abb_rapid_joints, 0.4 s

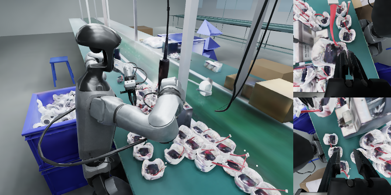R joints -84 -80 50 -27 88 72 29, 217 -92 167, 3 49 -87, 92 -36 -17, 31. L joints -79 106 -71 -46 -50 15 -52, 161 90 149, -5 -63 -78, -96 23 -12, 4. Camera -50 -572 583, 34 80 -50, 92 -39 0
T_ROB_R: MoveAbsJ [-83.8,-80.3,49.7,-27.0,88.5,71.9,29.4], vmax, fine, tool0;
T_ROB_R: g_MoveTo 31.4;
T_ROB_L: MoveAbsJ [-78.6,106.4,-70.6,-45.6,-50.4,14.6,-51.9], vmax, fine, tool0;
T_ROB_L: g_MoveTo 4.4;

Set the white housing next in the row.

T_ROB_R: g_MoveTo 32.1;
T_ROB_L: MoveAbsJ [-78.0,99.2,-71.1,-48.4,-50.4,17.2,-45.5], vmax, fine, tool0;
T_ROB_L: g_MoveTo 0.0;
